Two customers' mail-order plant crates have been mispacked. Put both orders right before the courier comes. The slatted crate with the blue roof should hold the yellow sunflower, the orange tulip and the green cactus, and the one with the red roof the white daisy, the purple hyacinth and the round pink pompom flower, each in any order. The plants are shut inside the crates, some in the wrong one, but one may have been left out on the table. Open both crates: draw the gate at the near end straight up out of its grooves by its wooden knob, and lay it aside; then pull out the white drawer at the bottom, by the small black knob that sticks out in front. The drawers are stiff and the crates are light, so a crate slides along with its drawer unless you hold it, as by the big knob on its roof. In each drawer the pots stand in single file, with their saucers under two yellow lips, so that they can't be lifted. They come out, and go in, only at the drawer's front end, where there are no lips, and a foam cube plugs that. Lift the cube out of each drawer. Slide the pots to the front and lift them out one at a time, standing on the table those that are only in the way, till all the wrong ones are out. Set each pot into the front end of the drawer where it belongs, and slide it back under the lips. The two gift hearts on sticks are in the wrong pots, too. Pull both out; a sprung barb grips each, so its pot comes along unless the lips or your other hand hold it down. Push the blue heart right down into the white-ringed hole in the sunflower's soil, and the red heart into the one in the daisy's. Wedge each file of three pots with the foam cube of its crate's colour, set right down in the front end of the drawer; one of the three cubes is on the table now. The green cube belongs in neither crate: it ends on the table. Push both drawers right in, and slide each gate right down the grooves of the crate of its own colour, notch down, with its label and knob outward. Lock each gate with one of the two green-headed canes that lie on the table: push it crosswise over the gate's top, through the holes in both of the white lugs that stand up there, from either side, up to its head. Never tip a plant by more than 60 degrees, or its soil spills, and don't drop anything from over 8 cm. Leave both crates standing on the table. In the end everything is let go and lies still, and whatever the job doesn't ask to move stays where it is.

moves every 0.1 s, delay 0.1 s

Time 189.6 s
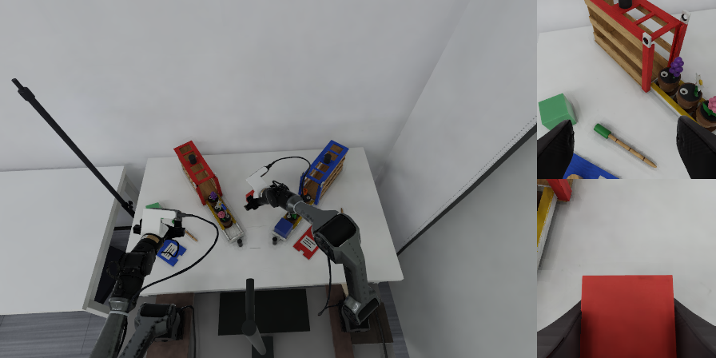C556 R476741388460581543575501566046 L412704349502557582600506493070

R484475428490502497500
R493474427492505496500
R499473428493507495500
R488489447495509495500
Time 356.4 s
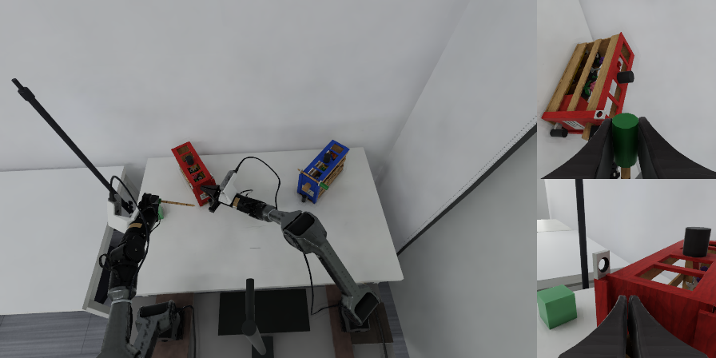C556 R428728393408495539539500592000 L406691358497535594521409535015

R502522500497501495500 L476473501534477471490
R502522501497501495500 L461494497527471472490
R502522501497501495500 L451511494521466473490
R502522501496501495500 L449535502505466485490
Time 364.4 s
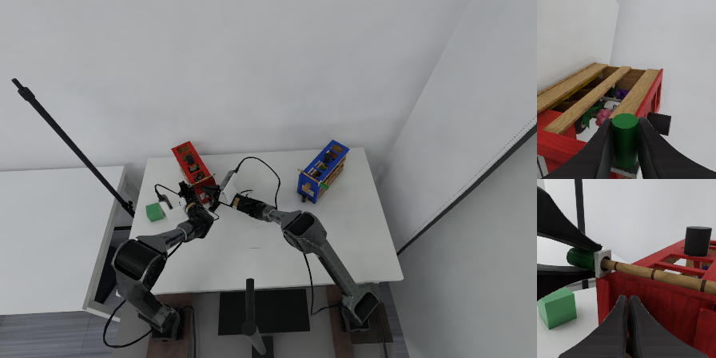C556 R428728393408495539539500592000 L417723389456535582481406530015

R502521500497501495500 L502498501
R502521500497501495500 L502498501
R502521500497501495500 L502498501
R502521500497501495500 L502498501
R502521500497501495500 L502498501
R502521500497501495500 L502498501
R502521500497501495500 L502499501
R502521500497501495500 L502499501
R502521500497501495500 L502499501
R501521500497501495500 L502499501
R502521500497501495500
R502521500497501495500
R501521500497501495500
R502521500497501495500
R502521500497501495515 L501499500500501500520
R501521500497501495515 L501499500500501500520
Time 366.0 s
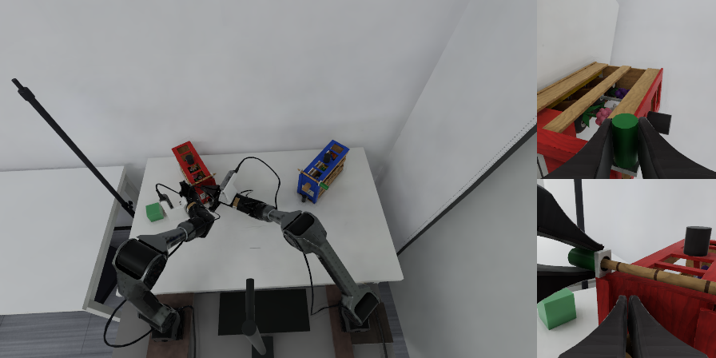C556 R428728393408495539539500592002 L417723389455535582481407530017

R501521499497501495511 L501499500500500500516
R500519498498500495500 L497501497
R501518498498500496500 L495502496
R501518499498500496500 L496502496
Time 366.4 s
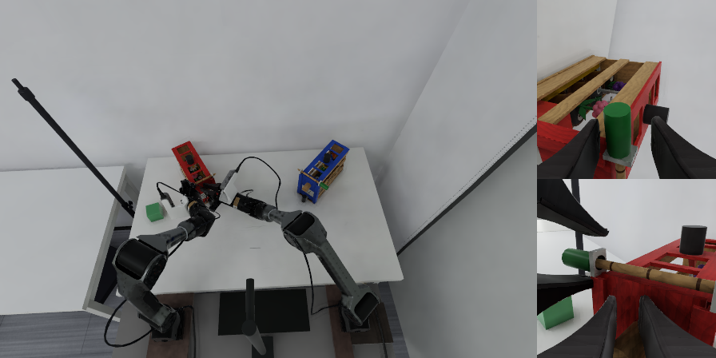C556 R429728394409496540540500592014 L418722390457535583481406530034

R500518498498500496500 L496502497
R500518498498500496500 L496502497
R500518498498500496500 L496502497
R500509498498500496500 L497502498
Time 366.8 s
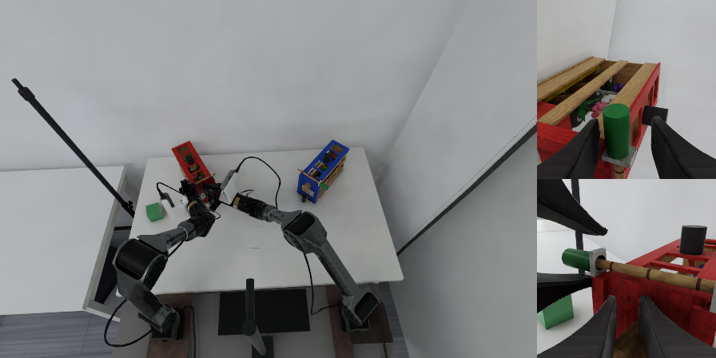C556 R429728394409496540540500592014 L418722390456535583481406529034

R501500497498500496500 L498502498
R513496493497500495500 L503498491
R525491489497501496500 L507494483
R543483486497505493500 L508488476499507503500
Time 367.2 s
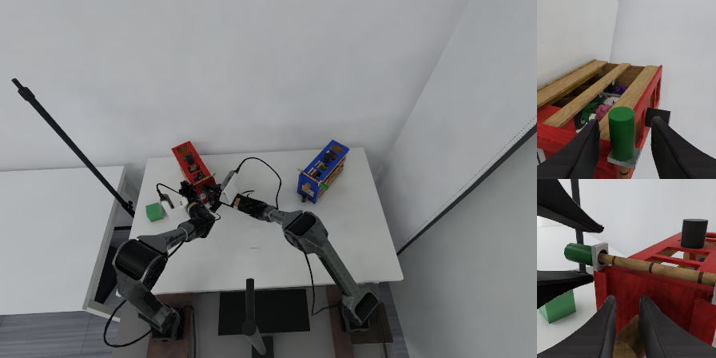C556 R430729392409500541541501591015 L418723388456535582481406530034

R555475486496510490500 L507485473498514506500
R566467483496514488500 L507483478496524511500
R570450483498516490500 L512484484496532516500
R573445485499518492500 L522478492497538521500
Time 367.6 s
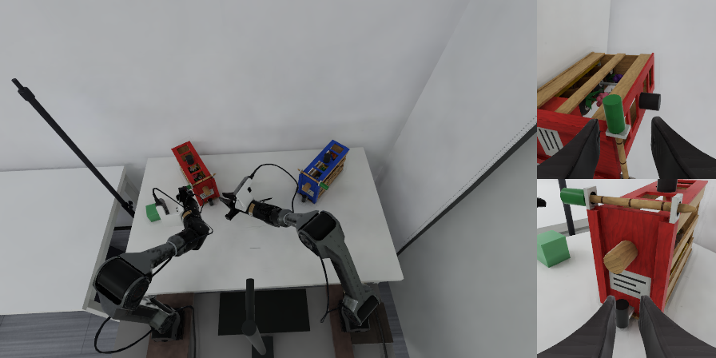C556 R450733385416525549551501586015 L420717379467534588492406534034

R574450487499518492500 L528473496499539524500
R575453490500519494500 L530471494500538527500
R575454492501519495500 L527474490501536530500
R574457490501518497500 L520482484500533533500
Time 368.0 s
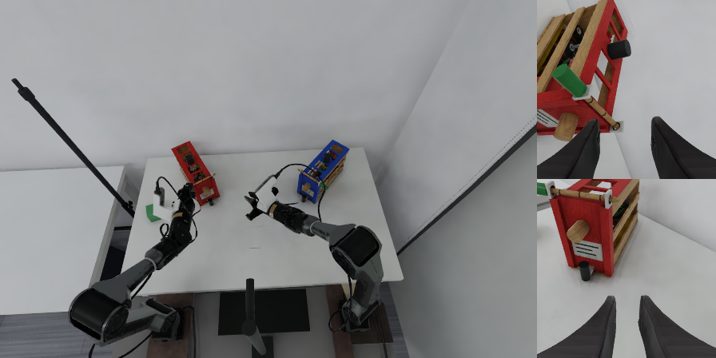C556 R476722380433540563568497574015 L426706377497530595529409529034

R573461487500518497500 L515488479500530535500
R573469482499518497500 L507495475498526537500
R573474479498518497500 L500499474498523538500
R573480477497519498500 L490505473497519539500
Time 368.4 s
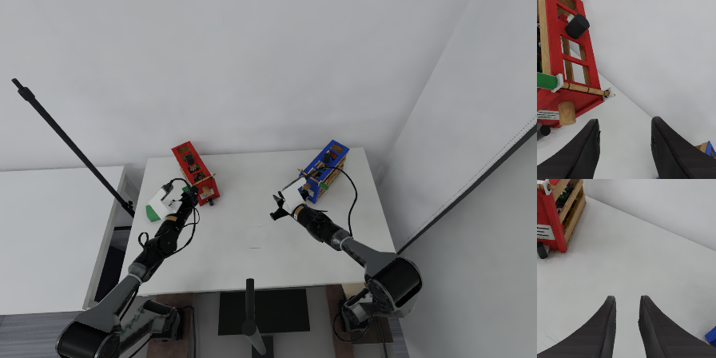C556 R502713374451547573582494558015 L430700369518532593569429511034

R572483477496519499500 L484509472496516540500
R571486475496521500500 L476512471494513540500
R571488474496522500500 L470515471492510540500
R565489474497521501500 L468515474492506535500
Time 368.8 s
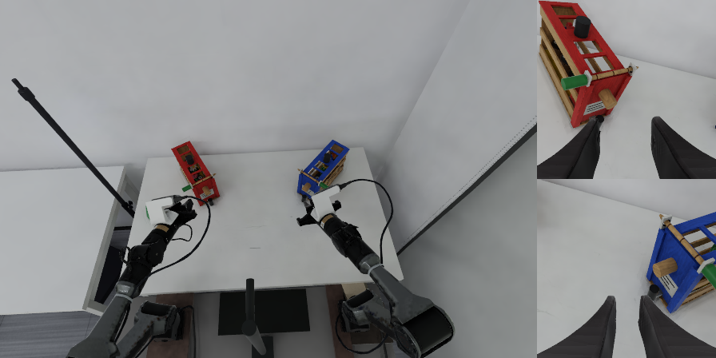C556 R528710364470554579593496538015 L424701358518544588595469496034

R559490476497520501500 L469513478492503530500
R544491481498516501500 L476510486493501520500
R533492486499513501500 L482509491494500514500
R519493496501507500500 L491506497496500506500
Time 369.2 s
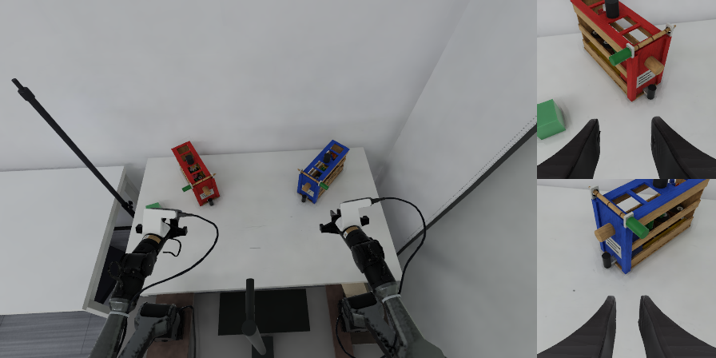C556 R546707354486558580599500517015 L414703350505554584600503492034

R510494504502503499500 L497504501497499501500
R504495509 L500504504497499498500
R503495511 L502505505497498496500
R503495511 L502504505497498496500
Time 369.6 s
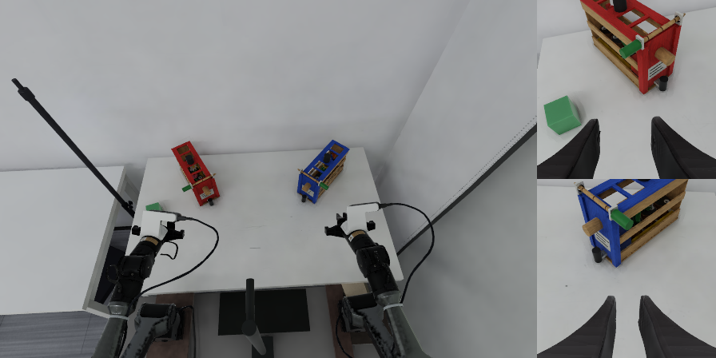C556 R549707351489559580599501513015 L411703348502555583599510492034

R503495511 L502504505497498495500
R502494510 L502503504498499497500
R501494508 L502501504
R500495506 L502500503
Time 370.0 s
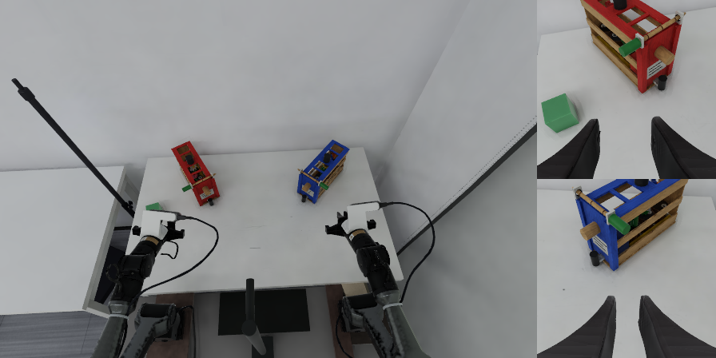C556 R550706353490557581599500512015 L412704349502556582599508493034

R500497503 L501498502
R500499502 L501497501
L500498501
hold
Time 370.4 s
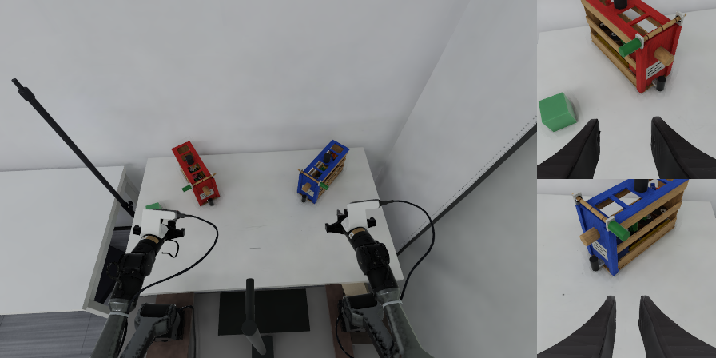C556 R550705354490556582599500512015 L412704349502557582600506493034

hold
hold
hold
hold
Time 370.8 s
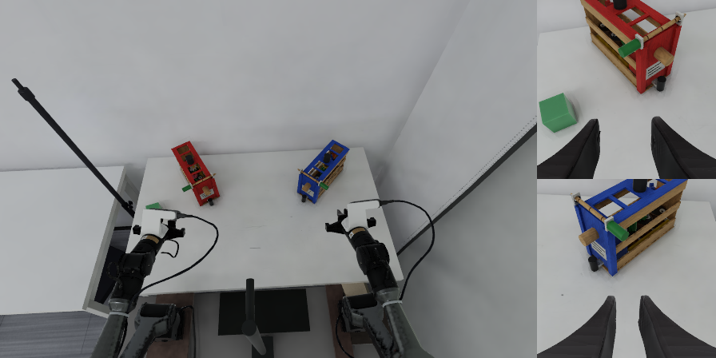C556 R550705354490556582599500512015 L412704349502557582600506493034

hold
hold
hold
hold
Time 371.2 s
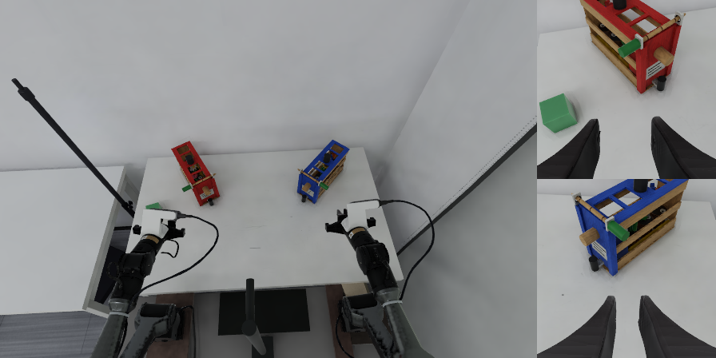C556 R550705354490556582599500512015 L412704349502557582600507493034

hold
hold
hold
hold
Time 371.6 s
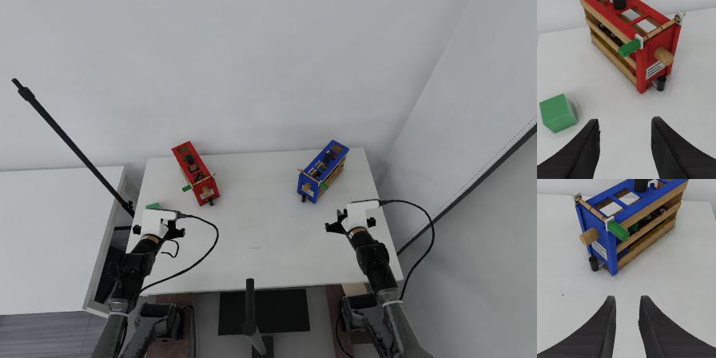C556 R550705354490556582599500512015 L412704349502557582600507493034

hold
hold
hold
hold
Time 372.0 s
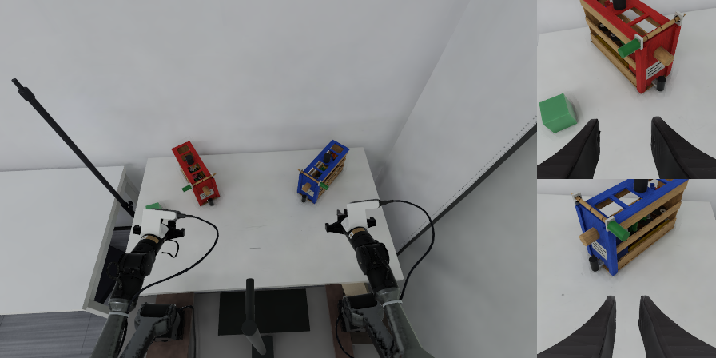C556 R550705354490556582599500512015 L412704349502557582600507493034

done
